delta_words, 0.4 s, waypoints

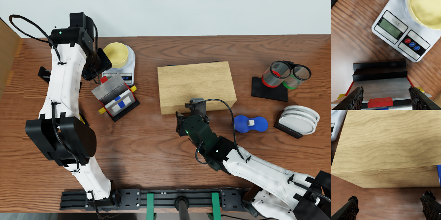R 56 684 239, -27 58 77, 96 25 15, 55. L -257 612 380, -9 97 23, 82 -6 57, 41. Camera 799, -3 94 35, 100 3 0

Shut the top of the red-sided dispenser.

R right 54 up 15 near 14 tipaway 9 cw 2 tipright 9 open 1 L right 18 down 33 near 33 tipnear 4 ccw 4 tipleft 2 open 1
